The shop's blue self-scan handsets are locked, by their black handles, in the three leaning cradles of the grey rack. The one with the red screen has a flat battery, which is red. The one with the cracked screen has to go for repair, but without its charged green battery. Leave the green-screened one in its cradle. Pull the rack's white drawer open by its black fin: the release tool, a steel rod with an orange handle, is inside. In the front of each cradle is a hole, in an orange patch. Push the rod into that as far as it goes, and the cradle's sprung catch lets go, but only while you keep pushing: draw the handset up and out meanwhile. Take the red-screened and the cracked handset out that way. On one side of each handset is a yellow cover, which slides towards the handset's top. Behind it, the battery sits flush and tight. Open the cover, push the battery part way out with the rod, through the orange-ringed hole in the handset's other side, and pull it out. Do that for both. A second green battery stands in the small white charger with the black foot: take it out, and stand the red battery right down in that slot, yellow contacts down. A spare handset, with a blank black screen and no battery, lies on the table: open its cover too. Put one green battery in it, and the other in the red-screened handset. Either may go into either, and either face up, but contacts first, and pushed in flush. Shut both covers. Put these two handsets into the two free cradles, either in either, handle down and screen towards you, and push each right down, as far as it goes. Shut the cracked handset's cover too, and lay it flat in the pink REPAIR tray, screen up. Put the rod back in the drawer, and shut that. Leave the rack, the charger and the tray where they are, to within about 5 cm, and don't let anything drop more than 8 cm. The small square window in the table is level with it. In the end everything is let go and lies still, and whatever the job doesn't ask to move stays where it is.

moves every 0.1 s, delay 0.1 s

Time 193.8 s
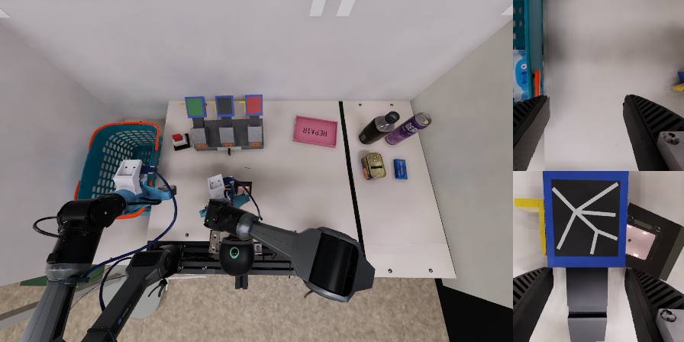C574 R473674272493597524595499532068 L419648281500592538600502497069

hold
R501500500499501501460
R501501500499501501460
R501501500499501500460
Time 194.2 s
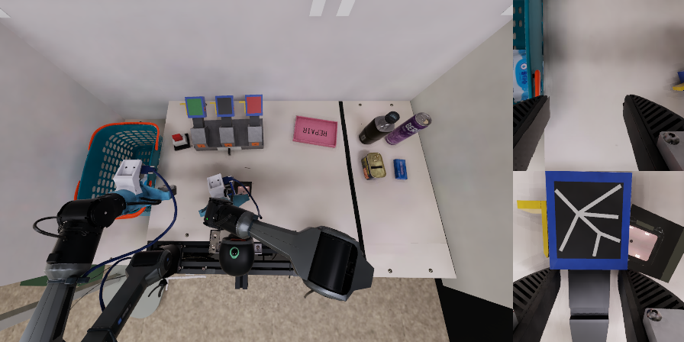C574 R472673272492597523595500532045 L419648281500592538600502497069

R502501499499500500465
R502501499499500500465
R501500500500500500465
R502485500507500502490
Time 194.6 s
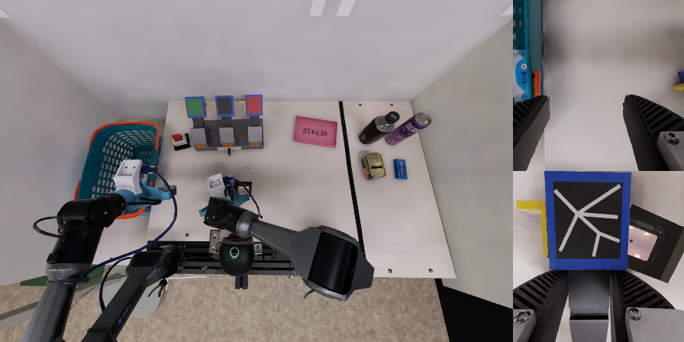C574 R472673272492597523595500532036 L419648281500592538600502497069

R501470499513500505490
R510468508511497503490
R515468519508493501490
R522474527504490499490
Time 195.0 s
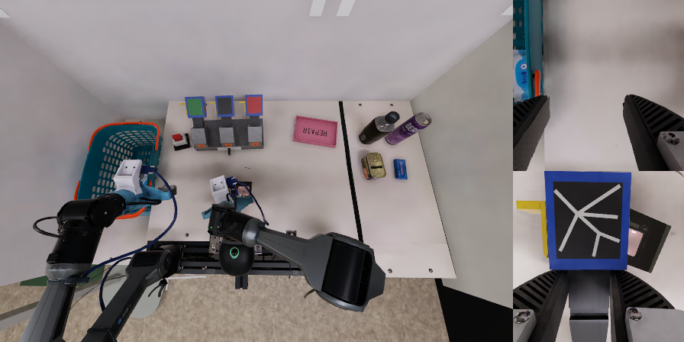C574 R476669272492595529595498532036 L419648281500592538600502497069

R519482523502492498490
R521483522501492498490
R522482522501491498490
R526480526501489498490
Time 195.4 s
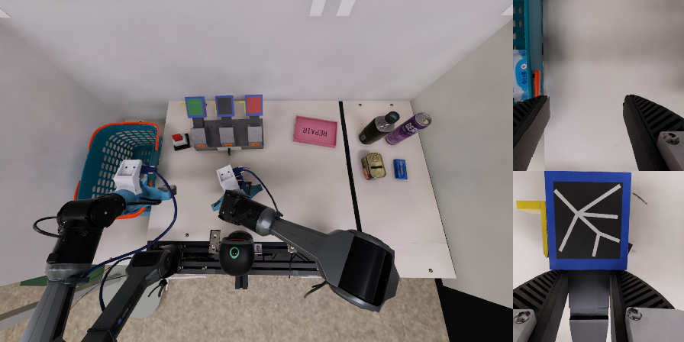C574 R485665280494596528591494540036 L419648281500592538600502497069

R517483520501492499490
R518483520501492499490
R520481522501492500490
R525479526501490500490
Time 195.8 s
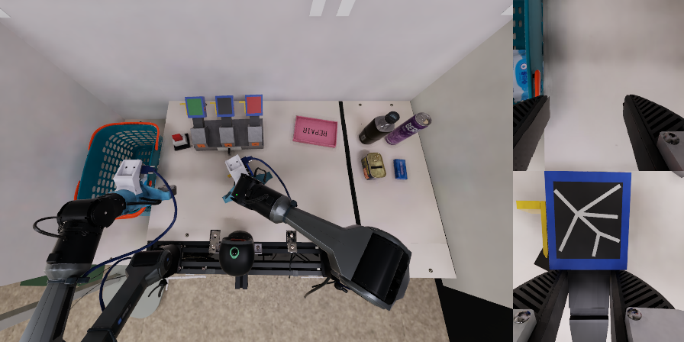C574 R493661286495597526588492548036 L419648281500592538600502497069

R517482520502493500490
R518482520502492500490
R520481523502492501490
R525478528503490501490
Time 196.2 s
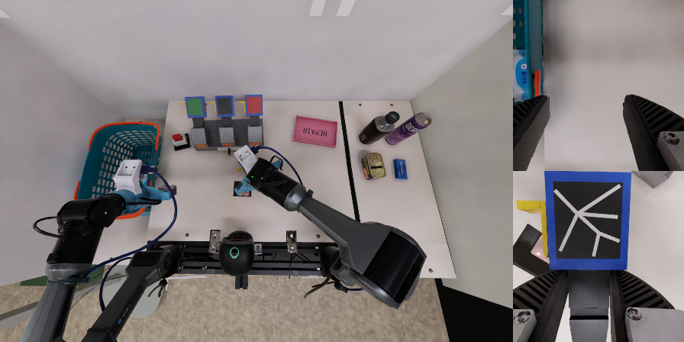C574 R501658292495597523583491555036 L419648281500592538600502497069

R516481522503493501490
R516480522504492501490
R518479525504492502490
R524478530504490502490
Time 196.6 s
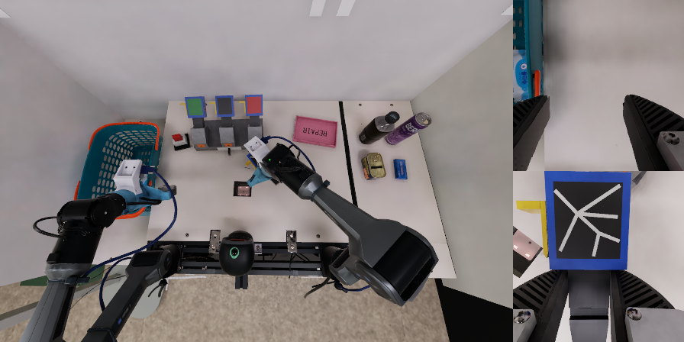C574 R510656298495598522579491561036 L419648281500592538600502497069

R516480524504493502490
R517483524504492502490
R520485527503492501490
R525486531503490501490
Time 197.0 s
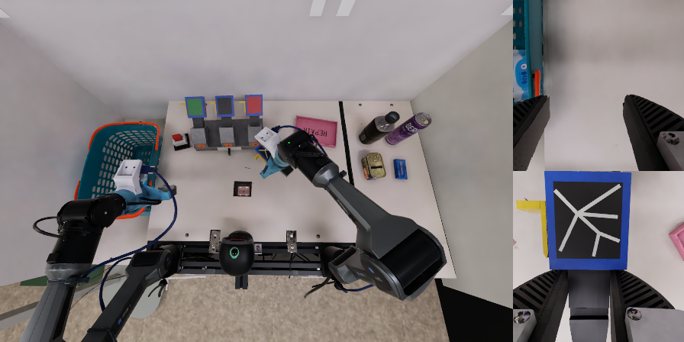C574 R519653305493598520573491567036 L419648281500592538600502497069

R528489534503489500490
R529494534502489500490
R529496533502488500490
R529497533502488501490
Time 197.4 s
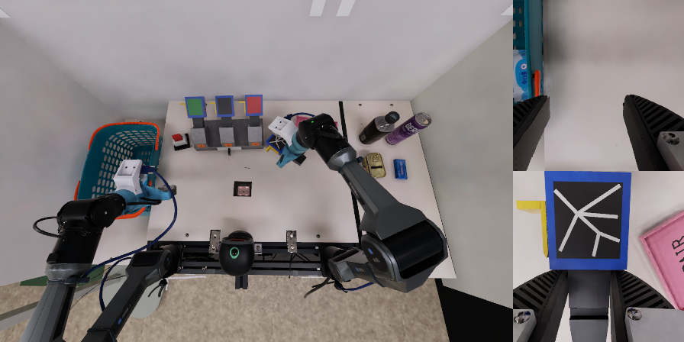C574 R530653314492598518566492575036 L419648281500592538600502497069

R528498533503487501490
R528499533503487501490
R528502533503486501490
R528504532503486502490
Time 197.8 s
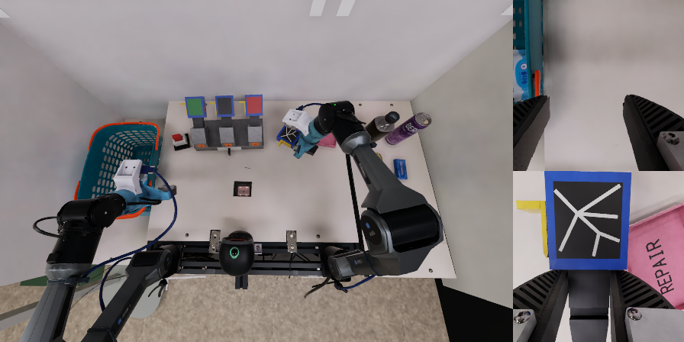C574 R541655323489598516555493583036 L419648281500592538600502497069

R528505532503485502490
R528505532504485502490
R527504532505484502490
R525503530506485502490
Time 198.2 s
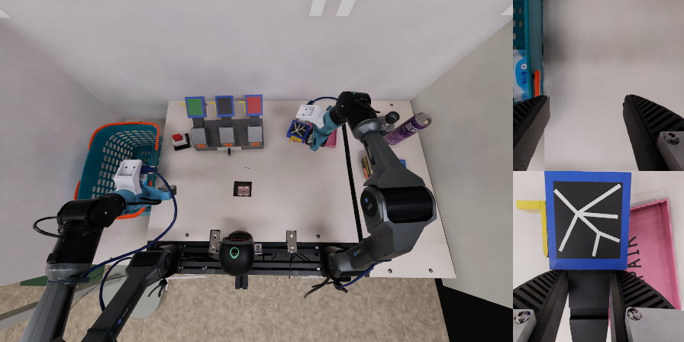C574 R552660331484598513542494591036 L419648281500592538600502497069

R516500523505489501490
R513498520505491501490
R510497518505492501490
R510496518505492502490
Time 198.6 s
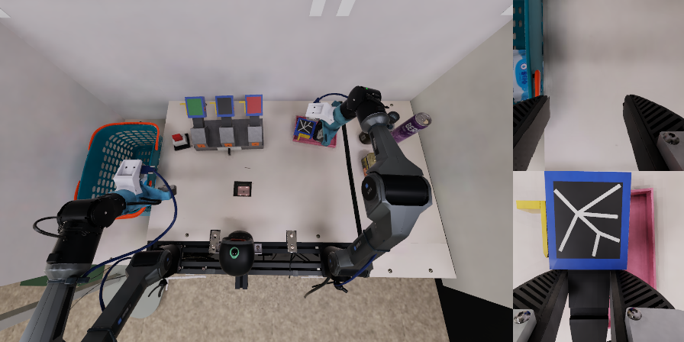C574 R559664337481597514531493595036 L419648281500592538600502497069

R509496516505493502490
R507495514505495501490
R505494513505496501490
R504493513504496501490
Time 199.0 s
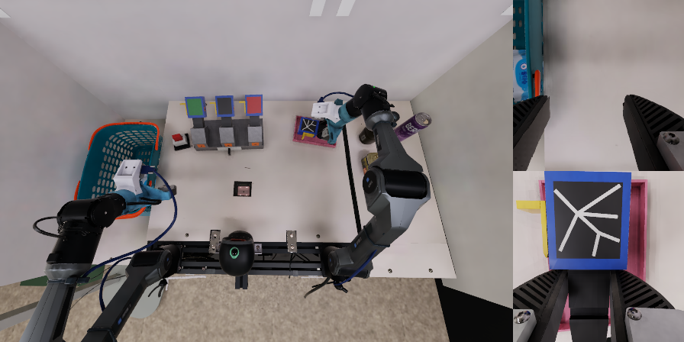C574 R563666340479597514524491597036 L419648281500592538600502497069

R503493512504496501490
R504493512504497501490
R503493510504497501490
R501492509504498501490
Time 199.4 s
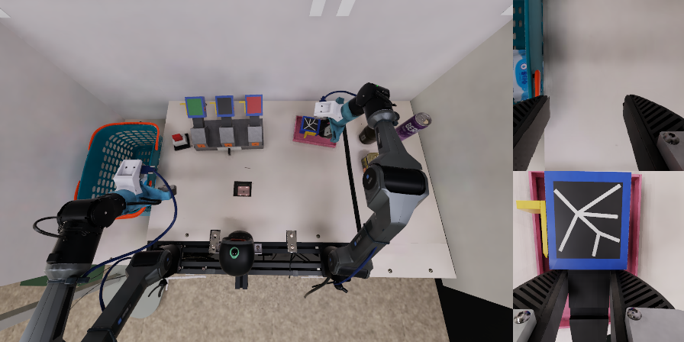C574 R566667343478596515520490597036 L419648281500592538600502497069

R499491508503499500490
R497490507503499500490
R497490507503500501490
R497491506503500500490
